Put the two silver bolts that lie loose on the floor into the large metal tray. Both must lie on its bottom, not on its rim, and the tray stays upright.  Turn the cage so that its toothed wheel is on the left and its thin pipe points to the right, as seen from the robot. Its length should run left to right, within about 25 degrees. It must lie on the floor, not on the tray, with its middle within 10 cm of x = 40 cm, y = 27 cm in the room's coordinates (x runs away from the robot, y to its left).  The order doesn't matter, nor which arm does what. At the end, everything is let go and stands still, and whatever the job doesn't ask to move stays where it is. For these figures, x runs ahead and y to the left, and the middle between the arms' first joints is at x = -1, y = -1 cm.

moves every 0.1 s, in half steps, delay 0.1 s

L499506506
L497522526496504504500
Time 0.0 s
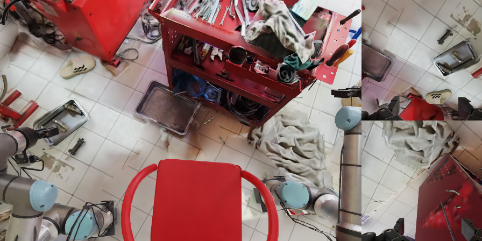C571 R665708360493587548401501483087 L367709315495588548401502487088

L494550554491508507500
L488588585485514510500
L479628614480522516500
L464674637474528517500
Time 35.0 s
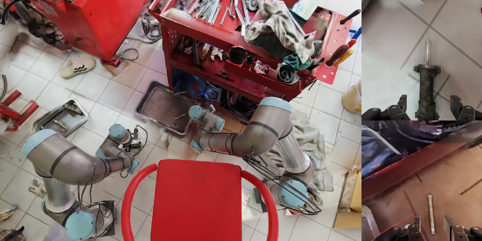C571 R543847375532593520553500415040 L421844330501600500514500401069

hold
hold
hold
hold
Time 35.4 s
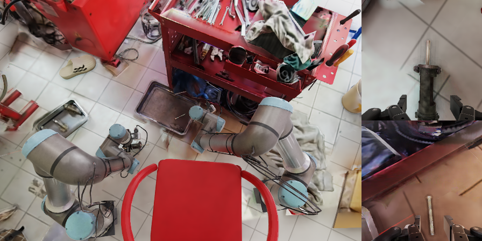C571 R544847374532593520553500415040 L421844330501600500514500401069

hold
R504508502500500500490
R507516505500498500490
R513526508500498500490
R517534508498496498490
R519540508
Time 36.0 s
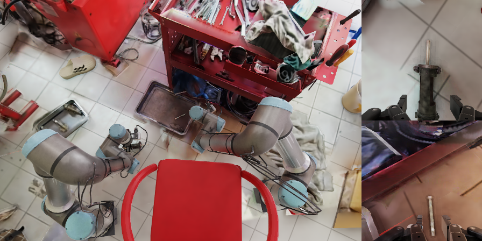C571 R544848375531593521554501416032 L421844330501600500514500401069

R519542508
R517544508
R513544506
R509546505500498498500
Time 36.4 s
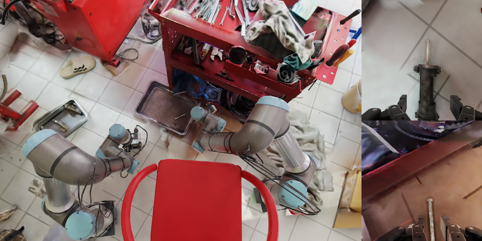C571 R546853376532593521555500416030 L421844330501600500514500401069

R508546503
R506542503
R504536502
R504528500
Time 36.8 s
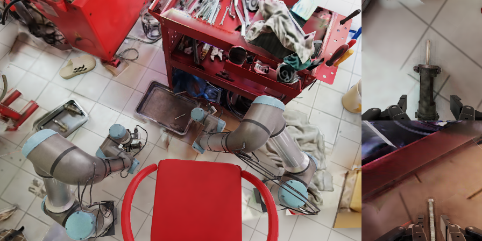C571 R547857376532592521555500417030 L421844330501600500514500401069

R504522500
R502516500
R502512500
R502508500500500500470
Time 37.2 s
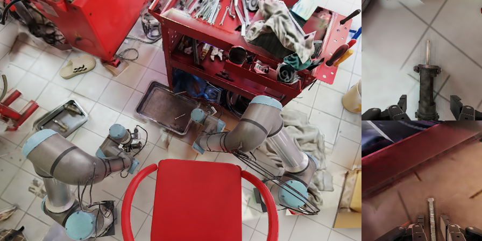C571 R547860376532592521555500417030 L421844330501600500514500401068

R502506500500500500470
R502504500500500500470
R502504500
R502498500500500500481
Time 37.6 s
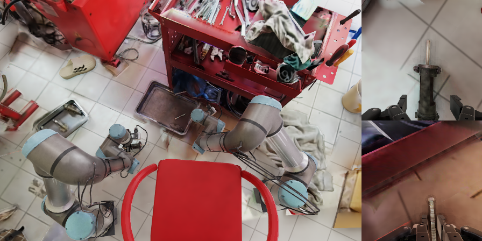C571 R547861376532592521555500417013 L421844330501600500514500401068

R502494500500500500493
R500484498500500500493
R500474498500500500493
R496464500
R492456499
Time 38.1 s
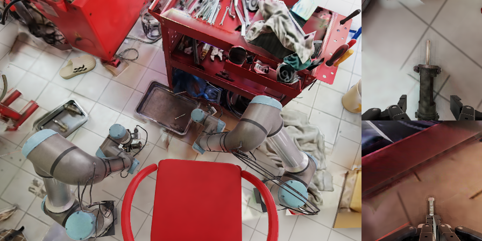C571 R548860376532592521555500417006 L421844330501600500514500401068

R490454499
R486454498
R482454498
R480456498
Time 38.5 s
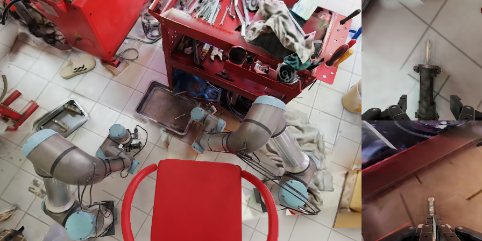C571 R547855376532592521555500417006 L421844330501600500514500401068

R476456499
R474456499
R472458499
R470458499
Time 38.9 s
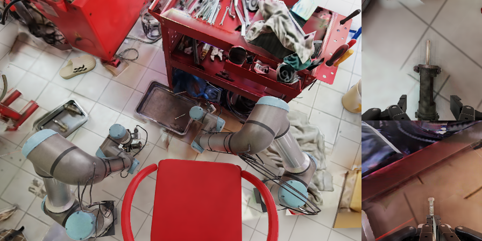C571 R545850376532592521555500417006 L421844330501600500514500401068

R470460499
R468460498
R466462498
R466462498
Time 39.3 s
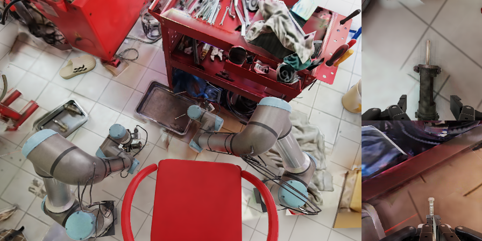C571 R542846376532592521555500417006 L421844330501600500514500401068

R464464498
R464464498
R472472499
R480478498
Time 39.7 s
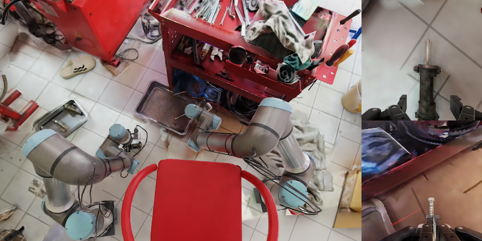C571 R538843376532592521555500417006 L421844330501600500514500401068

R486486498
R490490499
R492492499
R494492499
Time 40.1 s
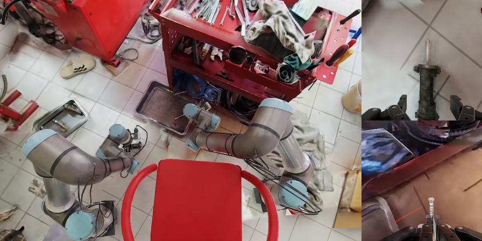C571 R537841376532592521555500417006 L421844330501600500514500401068

R496494500
R498496500
hold
hold
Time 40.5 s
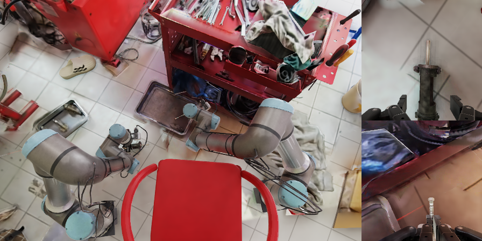C571 R536840376532592521555500417006 L421844330501600500514500401068

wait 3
R485504506498496500493
R441514521498488500493
R381530540498476500493
R320550558498464500493
R271566566498454500493
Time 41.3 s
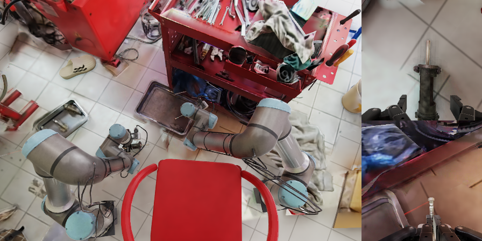C571 R529841378531593522559500419006 L421844330501600500514500401068

R310556555500462500493
R297562551500458500493
R302566543500458500493
R309566536500460500493
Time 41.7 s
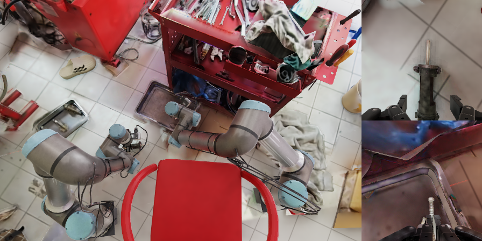C571 R505848385526593527572500430006 L421844330501600500514500401068

R342558528500466500493
R391542518500476500493
R437528509500486498493
R469518504500492498493
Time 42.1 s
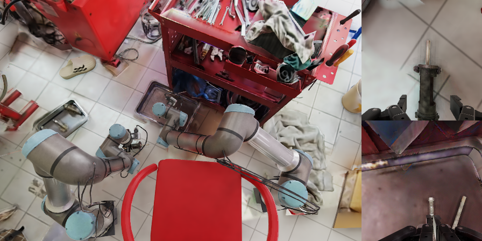C571 R485854389521593530581500441006 L421844330501600500514500401068

R486510500
R496508500
R498506500
R500506500
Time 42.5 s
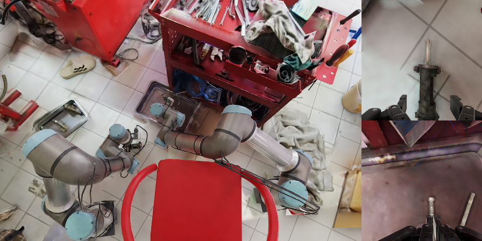C571 R482855390521593531582500443006 L421844330501600500514500401068

hold
hold
hold
hold
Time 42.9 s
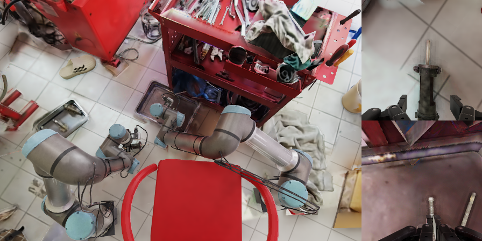C571 R482856390521593531583500444006 L421844330501600500514500401068

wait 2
R502502500
R502508500
R502514500
R500520500
R502520500
R500518500
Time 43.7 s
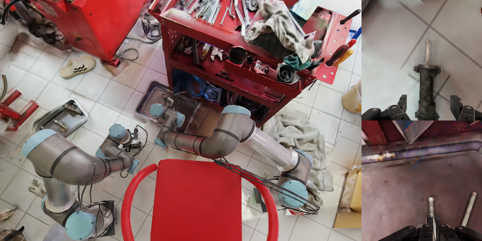C571 R482857389521593531583500444006 L421844330501600500514500401068

R500512500500500500533
R498508500500500500533
R498494500500500500533
R498482502500500502533
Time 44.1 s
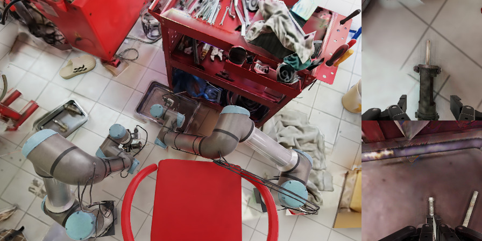C571 R482859389522593531583499444011 L421844330501600500514500401068

R500470502500500502525
R498460502500500502510
R498454500
R500452500
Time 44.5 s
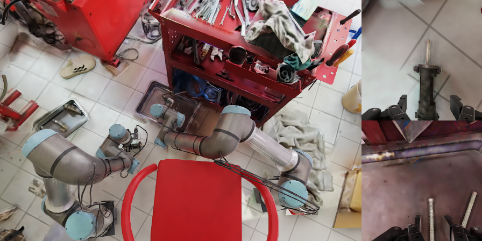C571 R482857389521593531583500444039 L421844330501600500514500401068

R500452500
R500452500
R500450502
R500450502
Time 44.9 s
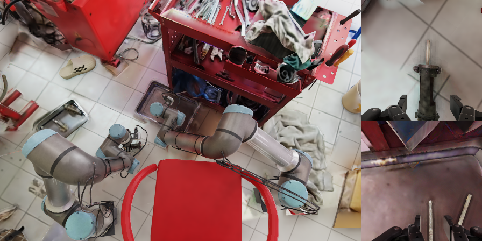C571 R482852389521593531583500444039 L421844330501600500514500401068

R500450502
R500450502
R500450500
R498450500
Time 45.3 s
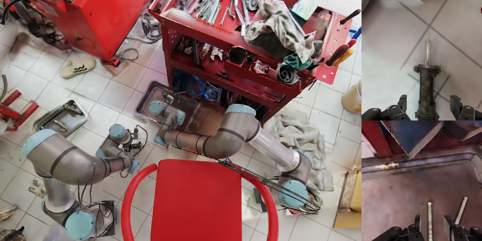C571 R482846389521593531583500444039 L421844330501600500514500401068

R498462500
R498472500
R498482500
R500488500
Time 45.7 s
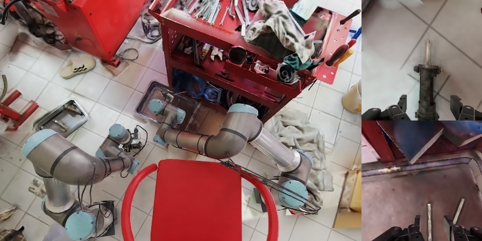C571 R482842389521593531583500444039 L421844330501600500514500401068

R500492500
hold
hold
hold
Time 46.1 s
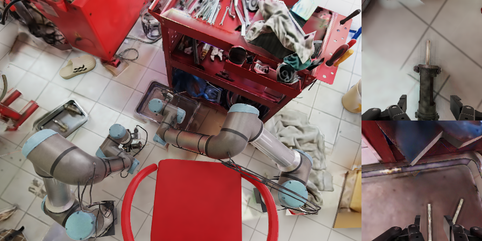C571 R482841389521593531583500444039 L421844330501600500514500401068

hold
hold
hold
hold
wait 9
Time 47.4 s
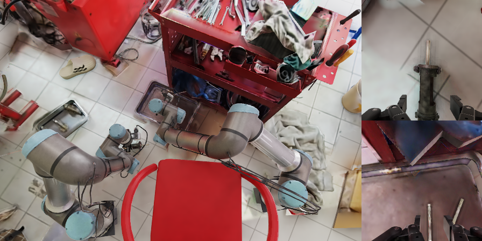C571 R482841389521593531583500444039 L421844330501600500514500401068

hold
hold
hold
hold
